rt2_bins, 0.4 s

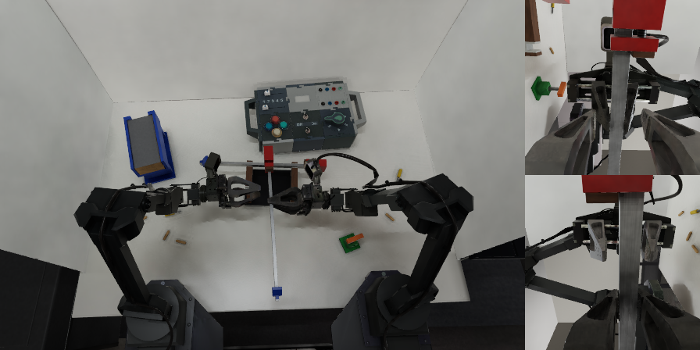R 247 2 207, 0 100 2, 1 2 -100, 15. L 278 43 206, 0 -100 0, 0 0 100, 40. Camera -20 32 1017, 39 -1 -92, -4 -100 -1

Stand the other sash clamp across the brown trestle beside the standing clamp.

0 128 128 128 128 128 128 255 128 138 128 128 128 128 102
